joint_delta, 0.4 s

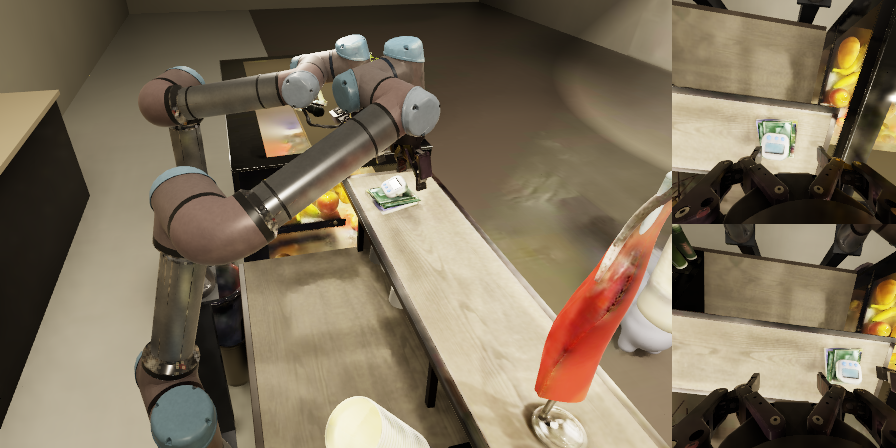R joints 106 -73 50 -77 -92 12, 570 -12 487, 18 1 -98, -7 100 0, 88. L joints 63 -89 77 -90 -82 -29, 562 211 447, 26 2 -97, -7 100 0, 87. Camera 131 -857 1019, 24 78 -58, 96 -28 1

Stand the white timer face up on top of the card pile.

done
